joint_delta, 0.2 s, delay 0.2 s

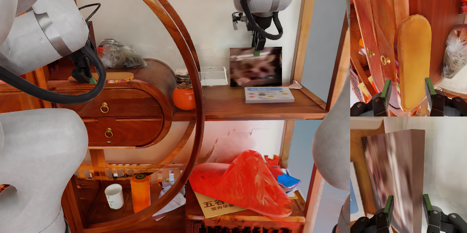R joints 11 25 -9 -84 4 135 -87, 794 -261 156, 44 0 -90, 90 1 44, 48. L joints 19 -57 -23 -169 -43 154 -58, 419 303 167, 69 0 -73, 73 0 69, 54. Camera -325 -5 343, 91 8 -40, 7 -100 -5

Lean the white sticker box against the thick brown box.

R500499499506497489504499 L502497499501499496501499
